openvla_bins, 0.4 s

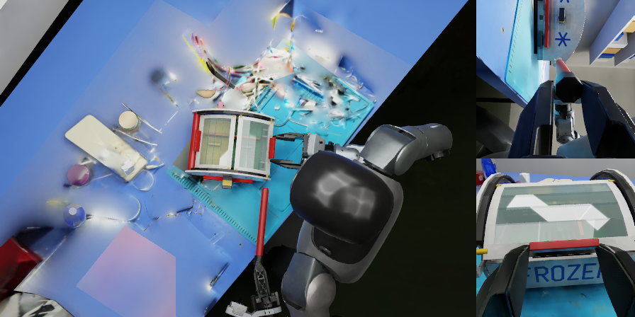R 88 -22 1161, -99 -12 11, 14 -97 22, 50. L 46 242 1121, -19 -96 18, 0 -19 -98, 20. Camera 1206, 0 -18 -98

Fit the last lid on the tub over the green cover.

122 127 124 126 138 125 20 128 128 128 128 128 128 0
